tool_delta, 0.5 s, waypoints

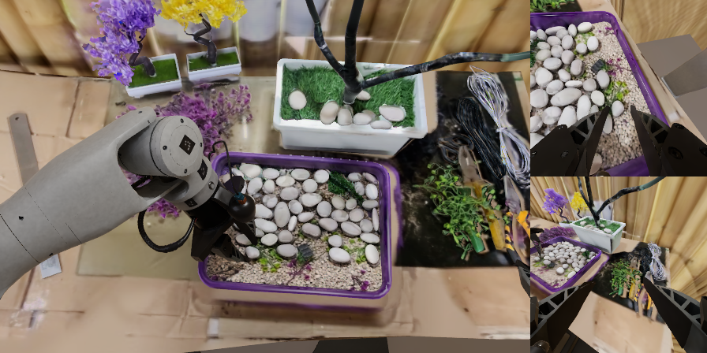R 386 652 154, -32 59 74, 92 0 40, 82. L -26 776 190, 44 84 -33, -38 -16 -91, 39. Camera 827, 0 92 38, 100 0 0

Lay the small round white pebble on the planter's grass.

L500500510500500501487
